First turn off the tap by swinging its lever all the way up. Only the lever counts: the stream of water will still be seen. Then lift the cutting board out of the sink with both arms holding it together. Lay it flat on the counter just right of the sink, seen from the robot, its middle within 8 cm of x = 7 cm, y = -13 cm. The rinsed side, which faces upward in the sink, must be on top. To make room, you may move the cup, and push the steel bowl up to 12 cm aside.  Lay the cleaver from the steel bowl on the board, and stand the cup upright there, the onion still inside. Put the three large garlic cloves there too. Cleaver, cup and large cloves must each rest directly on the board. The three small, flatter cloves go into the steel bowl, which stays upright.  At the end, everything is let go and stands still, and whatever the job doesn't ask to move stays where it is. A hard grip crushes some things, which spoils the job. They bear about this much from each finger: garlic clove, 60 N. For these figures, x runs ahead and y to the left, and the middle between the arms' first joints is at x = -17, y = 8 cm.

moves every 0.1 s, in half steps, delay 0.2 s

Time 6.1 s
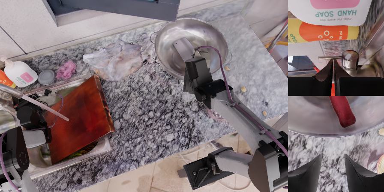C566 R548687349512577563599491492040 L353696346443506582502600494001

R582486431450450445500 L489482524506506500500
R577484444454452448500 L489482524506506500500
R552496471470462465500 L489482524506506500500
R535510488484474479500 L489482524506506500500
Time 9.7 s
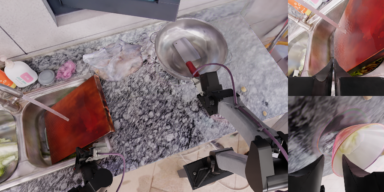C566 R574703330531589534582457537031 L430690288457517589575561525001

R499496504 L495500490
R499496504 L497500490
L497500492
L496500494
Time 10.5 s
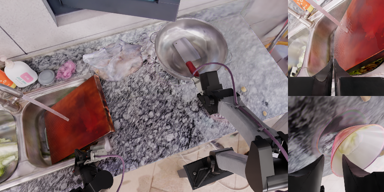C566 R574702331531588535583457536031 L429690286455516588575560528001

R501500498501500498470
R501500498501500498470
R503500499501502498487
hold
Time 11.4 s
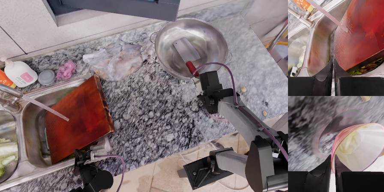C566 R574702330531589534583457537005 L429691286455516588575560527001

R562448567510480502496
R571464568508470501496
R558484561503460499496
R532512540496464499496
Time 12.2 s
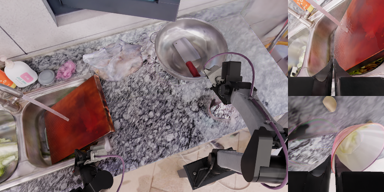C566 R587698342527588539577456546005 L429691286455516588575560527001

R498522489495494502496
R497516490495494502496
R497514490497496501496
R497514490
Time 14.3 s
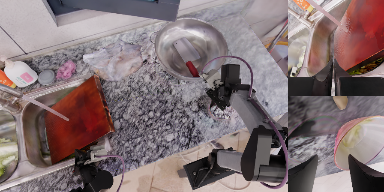C566 R585699337525590535575459551053 L429691286455516588575560527001

R360452507526506549500
R331466500527506564500
R315472496528508573500
R307478489524508578500
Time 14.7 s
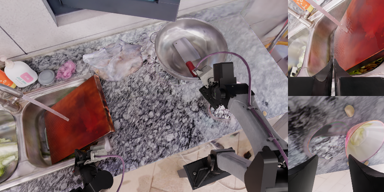C566 R568690338511588547580465548053 L429691286455516588575560527001

R310490477517510579500
R313500467511510579500
R317502464509510578500
R322506462489512579500
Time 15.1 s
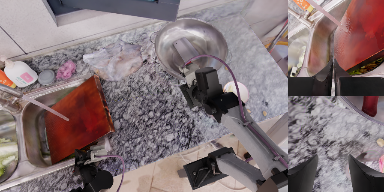C566 R538686339479575563588488545053 L429691286455516588575560527001

R326510461468514578500
R327516464456514577500
R322520462450512580500
R319512463452512580500
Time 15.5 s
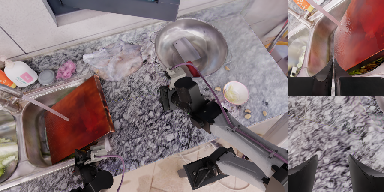C566 R509686336453562562588524542053 L429691286455516588575560527001

R323516460448510579500
R331524459445508576500
R338528464446506574500
R365544478455504551500
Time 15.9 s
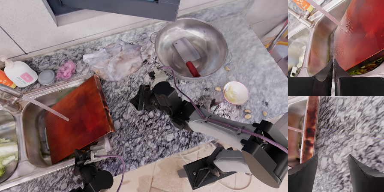C566 R480686334431545556569565533053 L429691286455516588575560527001

R385556493465502530500
R414544508479502516500
R429530512488500510500
R455514506493498508500
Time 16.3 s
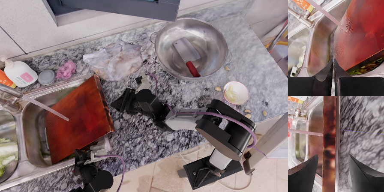C566 R463695333424540551555581519053 L429691286455516588575560527001

R468504499495498507500
R477498493496498505500
R478496491
R478498491
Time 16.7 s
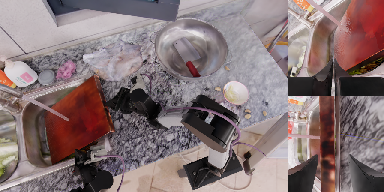C566 R459698335423539551554583517053 L429691286455516588575560527001

R479498492
R483500494
R491500496
R495500496
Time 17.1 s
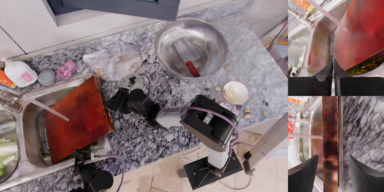C566 R457698335422539550552584516053 L429691286455516588575560527001

hold
hold
hold
hold
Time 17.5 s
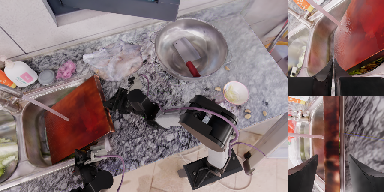C566 R456698334422539549552584516053 L429691286455516588575560527001

R483506504 L500500500500500500540
R466512511 L498498499500500500540
R459518508 L500498500500500500540
R461520507 L500500500500500500529
R464520504 L500500500500500500521
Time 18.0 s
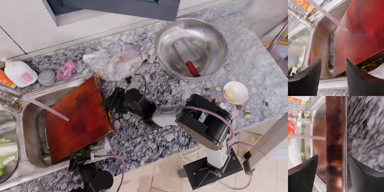C566 R452699335421538549551584517053 L429690286455516588575560527044

R464518504 L500500500500500500506
R469516503
R471516504
R483512504
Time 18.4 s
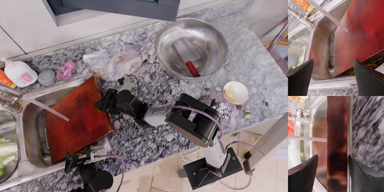C566 R445701335421538547551584517053 L429690286455516588575560527069

R495508507
R503506508
R503504508
R504504506
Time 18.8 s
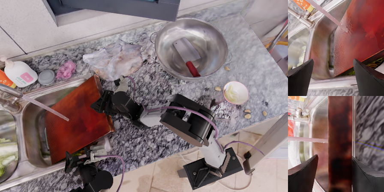C566 R441703334421538548551584517053 L429690286455516588575560527069

R504504506
R504504506
R503504503
hold
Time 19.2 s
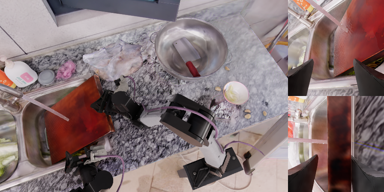C566 R441703335422539549552584517053 L429690286455516588575560527069

R502502501500500500460
R502500501500500500460
R498494499501498503465
R495486496500496504472
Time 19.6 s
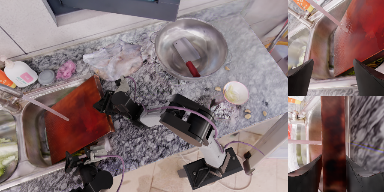C566 R442705335423541550554583515033 L429690286455516588575560527069

R495486496500496504472
R495486496500496504472
R487474495504496500490
R478462491507496494490
R460440487509498486490
R447422477514496480490
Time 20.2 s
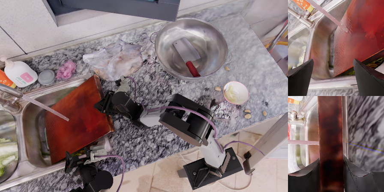C566 R442705336424542550555582515030 L429690286455516588575560527069

R432406472520494480470
R425400467522494481469
R422406464522492481469
R419410459522492483469
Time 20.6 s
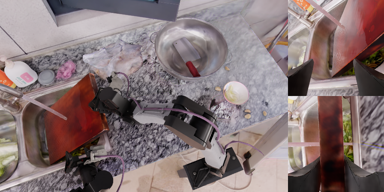C566 R437699335431552551566574515032 L429690286455516588575560527069

R418416462522490483490
R418422462519490484490
R429436467518490487490
R440450471515490493490
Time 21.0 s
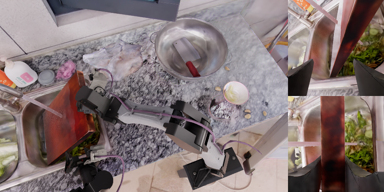C566 R428688332439558554576562519032 L429690286455516588575560527069

R460468476512492496490
R476482484510494497471
R486490491507496498472
R488492493506496500472
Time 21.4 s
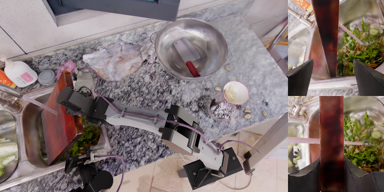C566 R420682328440559554578557524030 L429690286455516588575560527069

R488492493506496500490
R488492493506496500490
R488492491506496500490
R488492491506496500490
R488492493506496500490 L488500515500500500486
R488494491507496498490 L476498529500500500486
R488492493506496500490 L465504542495500507492
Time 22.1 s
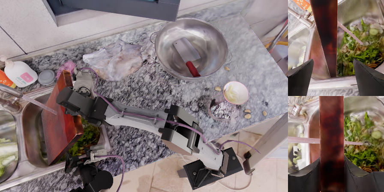C566 R420682328440559554578557524030 L430690287456515589577558528063

R488492493506496500490 L461514547491502514500
R488492493506496500490 L466520549489504513500
R488492493506496500490 L470522551487506512500
R488492491506496500490 L477518549490508509500
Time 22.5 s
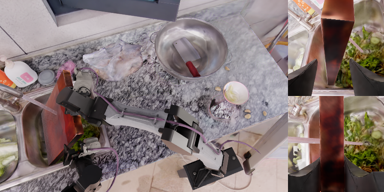C566 R420682328440559554578557524030 L424690294453514587576556532055

R488494493507496498490 L485510550494508504500
R488492491506496500490 L496502539497506503500
R488492493506496500490 L505496527
R488492493506496500490 L506494519
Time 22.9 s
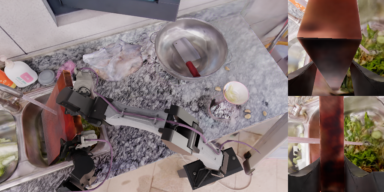C566 R420681328440559554578557524030 L420693300454517587574561527055

R488494491506496500490 L502492516
R488492493506496500490 L501494513
R488494493506496500490 L499492513
R488492491506496500490 L499494508
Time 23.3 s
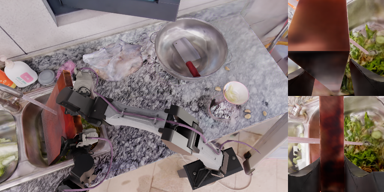C566 R420681328440559554578557524030 L420693301455517588575561526055

R488492491506496500490 L500496506
R488494491507496498490
R488494491506496500490
R488492493506496500490
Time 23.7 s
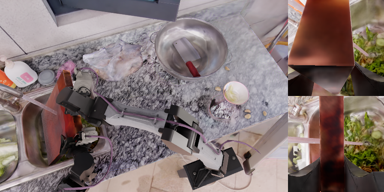C566 R420681328440559554578557524030 L420692302455516588575561527055

R488494491507496498490
R488492491506496500490 L500500500500500500460
R488492493506496500490 L500500500500500500460
R488494491506496500490 L500500500500500500461
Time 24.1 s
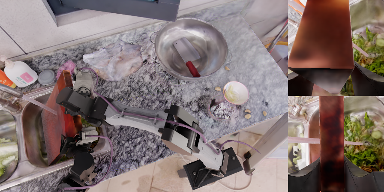C566 R420681328440559554578557524030 L420692302455516588575561527039

R488492491506496500490 L500500500500500500471
R488494491507496498490 L500500500500500500471
R488494491506496500490 L500500500500500500471
R488492493506496500490
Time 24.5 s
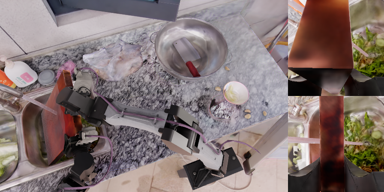C566 R420681328440559554578557524030 L420692302455516588575561527029

R488494491507496498490
R491476490507496498490 L503488499502500501490
R494460489509496499490 L505474498
R496432488511496500490 L510452497506500500490
R501408485515496499490 L514430497509502499490
R502382484518494503490 L514410497512498502490
R501358485521494506490 L513392499516496504490
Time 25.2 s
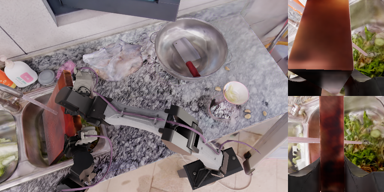C566 R421681328442561554580556523030 L421691302456518588576559526029

R503340486524492509490 L512376502521492508490
R497348490525492514490 L504386506521490508490
R495336490525492518490 L500374506522484510490
R494346489522494521490 L494382504520484514490
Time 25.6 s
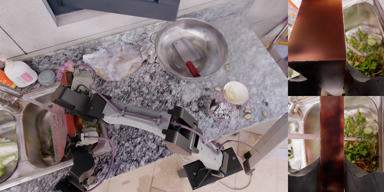C566 R424676327447565555584548524029 L425686301462521590581555521030

R492352488521494523490 L492390503520484516490
R497344486519496524490 L491380501519484518490
R497346486518496526490 L489382500518484520490
R494350487518496526490 L489386500518484520490
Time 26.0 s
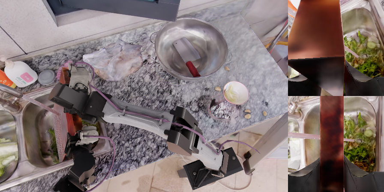C566 R424673327447564555584547526029 L426684301462520590582553522030

R499338485517496528490 L489374500518484520490
R499340487517498528490 L489376500518484520490
R497344486517498528490 L489380500518484520490
R497354486517498528490 L485390499517482522490
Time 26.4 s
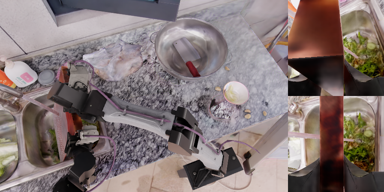C566 R425671327447564556585546527029 L427681301463520591582553522031

R495356485516498530490 L482392497517482522490
R495356485515498529490 L482392497517482522490
R495358485515498529490 L482392497517482522490
R503346486514500531490 L484380496515484523490
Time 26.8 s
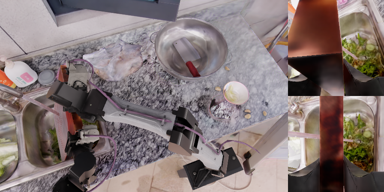C566 R425669327447564556585545529029 L428680302463519591582552522031

R511346487507502533490 L489378496510484523490
R517354489503504531490 L491386496506486524490
R520368493500504528490 L494398498505488521490
R521382495498506527490 L496408500501490520490
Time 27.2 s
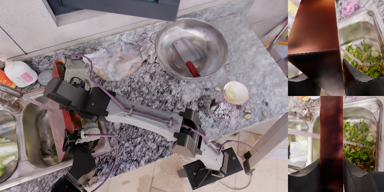C566 R425655327442557558581548534029 L429666301460512591578556528032

R523388496496506526490 L499414502498492521490
R526390495496506528490 L500414500498494521490
R526388495496506528490 L503414499498494523490
R530390490495506530490 L504414495498494523490
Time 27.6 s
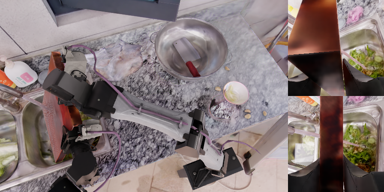C566 R429645327441555559580550534029 L432657302459510591577558529032

R531392486495506530490 L507416492498494523490
R537398482493508529490 L512418485496496522490
R541402477490512526490 L513422482495500519490
R551408468489516524490 L521426472494504517490
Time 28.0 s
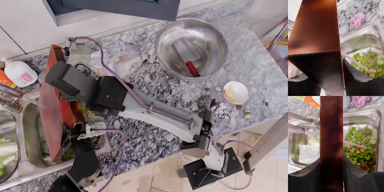C566 R433635326439552559578553533029 L436647301459507591574561529032

R556412459490522522490 L527430463492508514490
R562420451488524521490 L530438454493510512490
R562426449490526520490 L531444452494508510490
R566434450490526520490 L534454455493508512490
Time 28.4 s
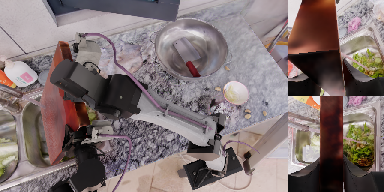C566 R441628322442553561579555528029 L442639297466509593575563521032

R567440453490524520490 L537460459494506510490
R571448459493522519490 L546470464494504510490
R578456463495520518490 L554480471497498507490
R558466477498516516490 L537492486500494506490
